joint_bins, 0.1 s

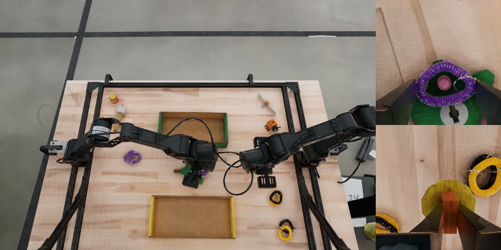R joints 13 81 48 -58 0 13, -47 -258 81, 1 1 -100, 100 -1 1, 12. L joints -3 130 94 -35 5 12, -43 -36 28, -10 -33 -94, -96 29 0, 57. Camera -301 6 1047, 41 1 -91, 0 -100 -1

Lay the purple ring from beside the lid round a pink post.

128 128 128 128 128 128 0 128 128 126 130 128 128 71
